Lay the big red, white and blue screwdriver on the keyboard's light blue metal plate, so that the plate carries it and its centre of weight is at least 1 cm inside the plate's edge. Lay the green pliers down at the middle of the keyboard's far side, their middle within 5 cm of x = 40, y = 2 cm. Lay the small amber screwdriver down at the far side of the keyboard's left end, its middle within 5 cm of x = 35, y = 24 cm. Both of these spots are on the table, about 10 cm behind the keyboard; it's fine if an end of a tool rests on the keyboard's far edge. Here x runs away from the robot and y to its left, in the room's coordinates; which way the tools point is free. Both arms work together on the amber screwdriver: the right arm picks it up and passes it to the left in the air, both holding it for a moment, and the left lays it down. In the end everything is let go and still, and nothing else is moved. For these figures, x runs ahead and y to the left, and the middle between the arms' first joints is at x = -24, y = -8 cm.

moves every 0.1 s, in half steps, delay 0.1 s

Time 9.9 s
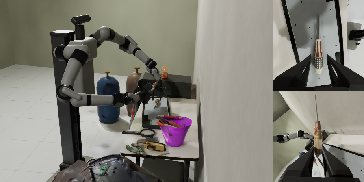C519 R520646681561491579566561456021e404632627 L532683734490593464402498522046e476597804

R499506504 L501410439469488525500
R499506504 L500420429462486532500
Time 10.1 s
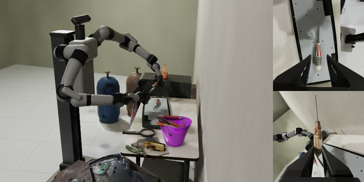C519 R520646681561491579566561456021e404632627 L532673728484587454402491518046e476595804

R499504504 L497434426461484536500
R497504505 L495438422461484538500
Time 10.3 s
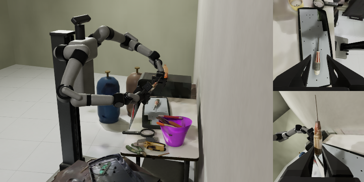C519 R520646681561491579566561456021e404632627 L532665721477577441403482515046e477596803

R497506505 L495438420459484538500
R498506502 L495440422459484538500
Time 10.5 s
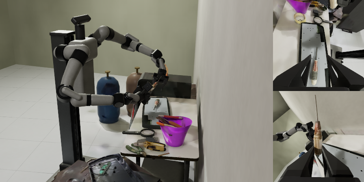C519 R520646681561491579566561456021e404632627 L531657712471564429405471513046e479598801

R498506502 L495442424461484536500
R498506502 L491444424463486536500
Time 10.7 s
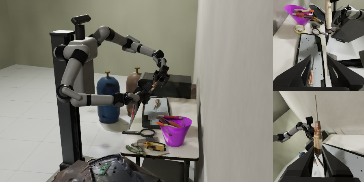C519 R520646681561491579566561456021e404632627 L530650704467549419409460513046e480601799

R498506502 L489450425462486534500
R499506504 L489466439469486527500
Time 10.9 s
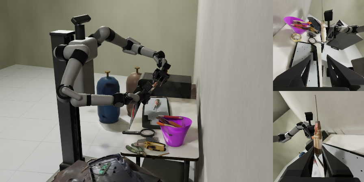C519 R520646681561491579566561456021e404632627 L529643696465533412414451516046e481604797

R499506504 L489480451477488523500
R499506504 L491490467486492516500
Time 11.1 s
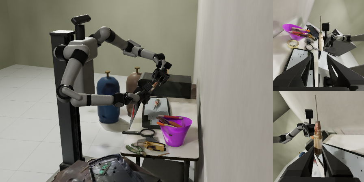C519 R520646681561491579566561456021e404632627 L528641692467523408418445516046e481607796

R497506505 L495492477491496507500
R497504505 L499496490
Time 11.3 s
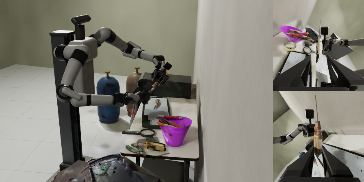C519 R520646681561491579566561456021e404632627 L527640689467519407419443517046e481609795

R498504502 L501500496
R498504502 L504502497
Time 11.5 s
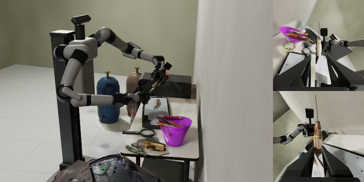C519 R519647681561491579566561456021e404632627 L527639689467518407420443517046e481609795

R498504502 L504504499
R498504500 L504504499
R498506500 L504504499
R498504502 L504504499
R498504502 L504502499
R498504500 L504504499
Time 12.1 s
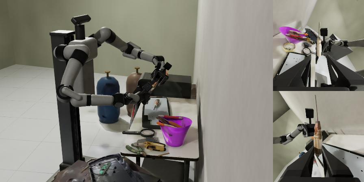C519 R519647681561491579566561456021e404632627 L527640689468518407420443517046e481609795

R498506500
R500506502
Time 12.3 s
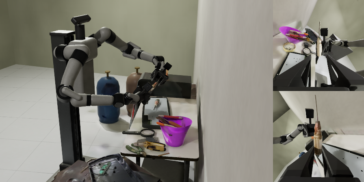C519 R519647681561491579566561456021e404632627 L527640688467518407420443517046e481610795

R498504502
R498504502
R498504500
R498504500
R498504502 L496500484496500503500
R500504500 L492502469495502505500
R498504500 L488502455493504507500
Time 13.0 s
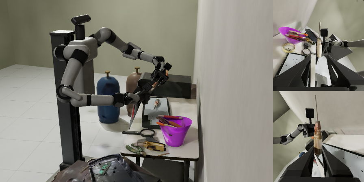C519 R519647681561491579566561456021e404632627 L526639686467515407420443519046e482611793

R498504502 L487502451493506507500
R498504502 L484504460495506507500
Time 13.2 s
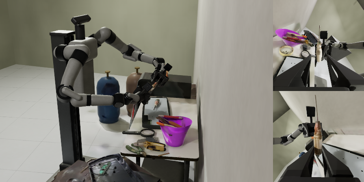C519 R519647681561491579566561456021e404632627 L526639681466512407422441521046e483614790

R498504500 L483504468495504505500
R498504500 L489504477497502505500
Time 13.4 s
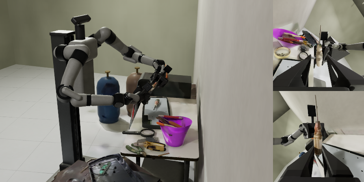C519 R519647681561491579566561456021e404632627 L524639678464509407423440524046e483615787

R500504500 L489504481499502504500
R500504500 L494506489498502502460
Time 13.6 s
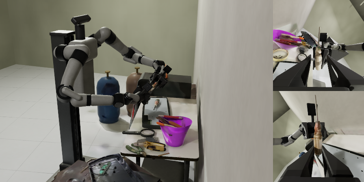C519 R519647681561491579566561456021e404632627 L523639676464508407424440525046e484616786

R498504502 L497504496500502500460
L498506500502500500469
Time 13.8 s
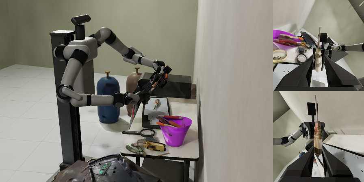C519 R519647681561491579566561456021e404632627 L523639675464507407424440525020e484617786

L498504500502500500481
L496502501500502500481
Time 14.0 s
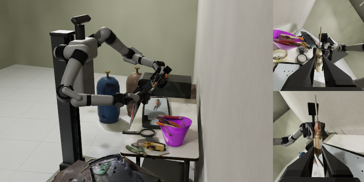C519 R519647681561491579566561456021e404632627 L523639675464507407424440525020e484617786

L496502501500502500481
L496504501
L498504500
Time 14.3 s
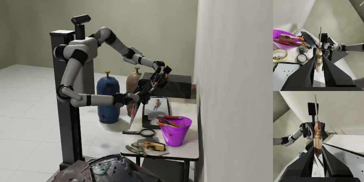C519 R519647681561491579566561456021e403632627 L523639675464508407424440525020e484617786

L498504500
L498504500
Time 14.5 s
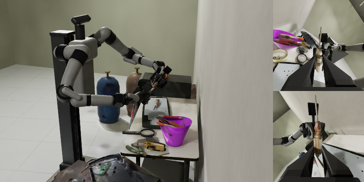C519 R519647681561491579566561456021e403632627 L523640675464508407424440525020e484617786

L498504500
L498504500
L498504500
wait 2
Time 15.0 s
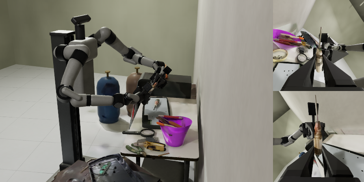C519 R519647681561491579566561456021e403633627 L523640675464508407424440525020e484617786

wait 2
R500498500500498500524
R500498500500498500524
R502498500500500500520
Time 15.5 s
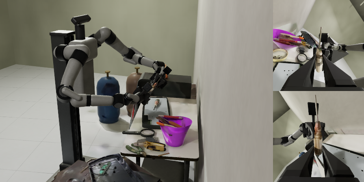C519 R519647681561491579566561456040e403633627 L523640675463508407424440525020e484617786

hold
hold
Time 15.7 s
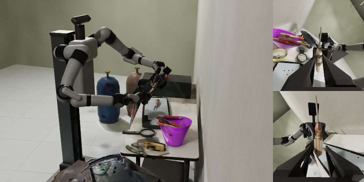C519 R519647681561491579566561457043e403633628 L523640675463508407424440525020e484617785

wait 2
R491496481 L507496517
R481496466 L513494535
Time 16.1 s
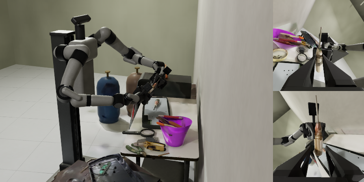C519 R519647681561491579566561457043e403632627 L523640675462508408425440526020e484616786

R471502436490504501540 L530510556511498494490
R462508421480508503540 L547522574522496487490
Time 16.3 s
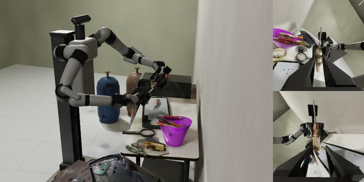C519 R516648675561493579565560454057e400628625 L524641680462509408424440525020e483615788

R470518419461514508529 L559540585539498478490
R480528428447518510509 L567546589550498471490
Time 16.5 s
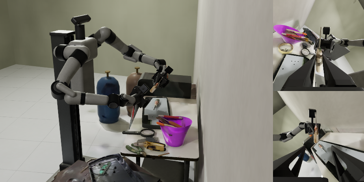C519 R513649667565505576561556444083e396622621 L530646688464524410420442517020e484610790

R486526433441518508500 L569544589554496468490
R488524431439520509500 L563546586552498470490
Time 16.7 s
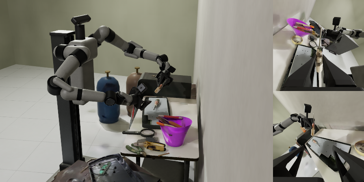C519 R511653661569522569556545430085e394615618 L537651697469545416413450505020e485605790

R488520433439520509500 L563546586552498470490
R489518437439518509500 L562546584552498470490
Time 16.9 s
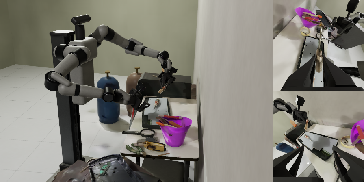C519 R510655654573537557549530418085e392608616 L543656706475562426409459497020e485601790

R489522435437518511500 L564544584554496468490
R489520437439520511500 L566544583554496468490
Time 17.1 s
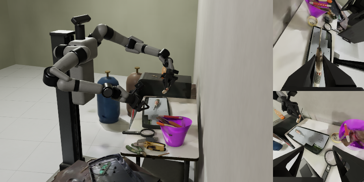C519 R510658647575551542542512410085e392604615 L549662715483578440405470489020e486597789

R487520439441520510500 L566542581552498468490
R487520439441520510500 L566542579552498468490
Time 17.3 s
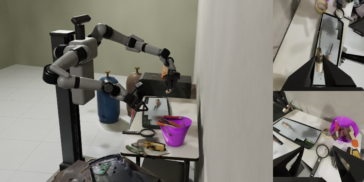C519 R508660641575562524535494407085e393602615 L556667724492589456403484484020e487595787

R486522431443522510500e514500502 L566542581552498468490
R486520433445524510500e519514503 L564542580550498471490
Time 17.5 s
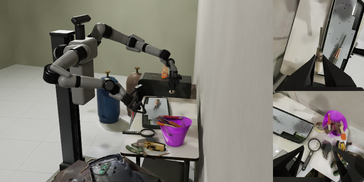C519 R506664634573568505528476407085e394602615 L562672733502597474402498482020e488595785

R480524418447532512500 L558542568543498474490
R476530404453538511500 L553542557533498479490
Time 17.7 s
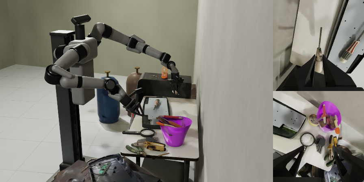C519 R504666626569570483520458411085e395607616 L568677741512599490402510482020e489596781

R461546413485544510500 L540542537522500485490
R442572435521550505500 L530544526515500490490
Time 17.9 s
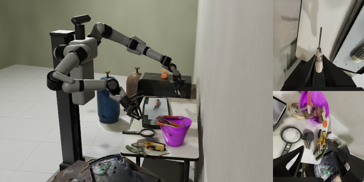C519 R503665613565567463505448415085e393619620 L573680747518598500403518482020e490598778

R440586460543548506500 L522552511507500495490
R456566460548546499500e488604570 L521554505
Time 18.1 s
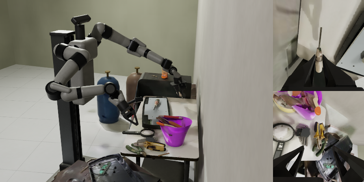C519 R496675609556574464492461408085e391632626 L575685749519598503404520482020e490601774

R474552459546544494500e510590569 L520550499
R482560470546542494500 L516550498
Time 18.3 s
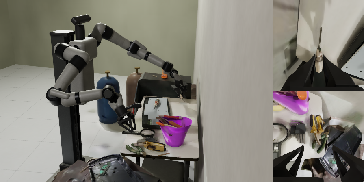C519 R494678602553577465475474407085e391641633 L578690749520598503404520482020e491604770

R489560481542534496500 L507540495
R495542479532530495500 L501530494
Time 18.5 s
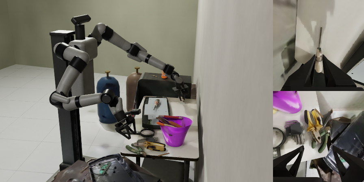C519 R492686601550582471464490407085e394646638 L579694750519598504404520482020e491606767

R502520484520520497500e538534543 L503522495
R505508489512512498500e534530538 L504518499
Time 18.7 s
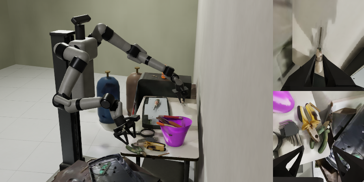C519 R491689598547584473456496410085e397650642 L579696749520598503404520482020e491608765

R506502499508506497500 L502512500
L502506498
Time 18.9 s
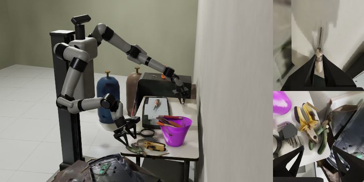C519 R492689599548584474454499411085e399651644 L579698749519598503404520482020e491608764

R497498496
R497500496 L504498501
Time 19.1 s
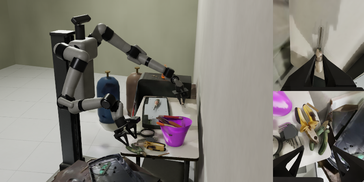C519 R492689599548584474454500411085e399652644 L579698749519598503404520482020e491609764

R497500496
R497498496
R497498496
R497498496
R497498496
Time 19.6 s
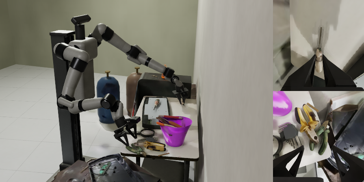C519 R492689599548584474454500411085e399652645 L579698749520598503404520482020e491609764

R497498496
hold
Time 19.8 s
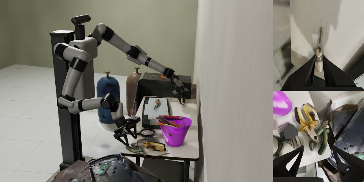C519 R492689598548584474454499411085e399652644 L579698749520598503404520482020e491609764

hold
hold
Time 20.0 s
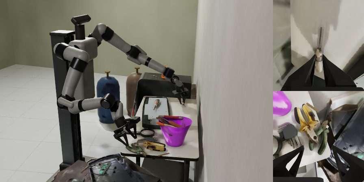C519 R492689598548584474454499411085e399652644 L579698749520598503404520482020e491609764

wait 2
L500500500500500500527
L500500500500500500527
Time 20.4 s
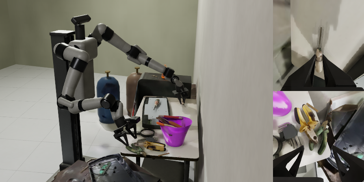C519 R492689598548584474454499411085e399652644 L579698749520598503404520482023e491609764

L500500500500500500523
L500500500500500500505
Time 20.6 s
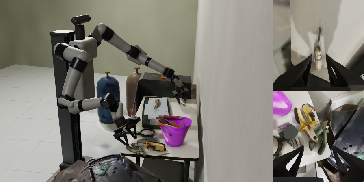C519 R492689598548584474454499411085e399652644 L579698749520598503404520482045e491609764

hold
hold
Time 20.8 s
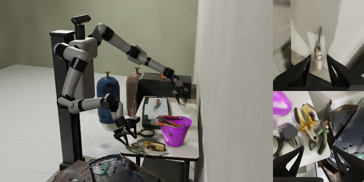C519 R492689598548584474454499411085e399652644 L579698749520598503404520482046e491609764

hold
R506512499 L500482500
R514524498 L500464500
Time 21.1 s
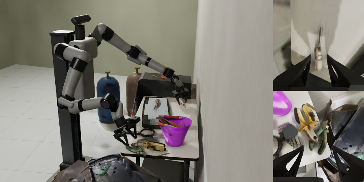C519 R492690598547584474453499412085e400652644 L578698747520598502403520484046e491608765

R516528500 L496440503
R514524502500498498500e512510514 L498418512
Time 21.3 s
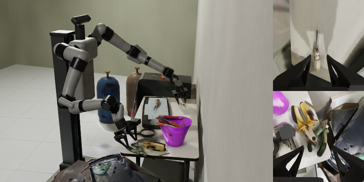C519 R493693598547585475453500412085e401652645 L578694747520598502403520484046e491606768

R510520501e511512519 L486416518
R507522507 L475424524
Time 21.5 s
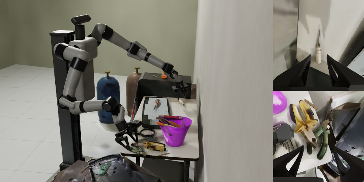C519 R494695597548584475454499411085e401652646 L577685747521598502404521484046e490601774

R503520504 L477448521
R503520504 L486464518
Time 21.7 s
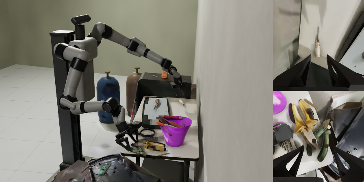C519 R494696597548584474453499412085e402653646 L574679749521598502404521484046e489598779

R503514504500498500460 L491484509
R501508504500498500460e502508512 L496494503
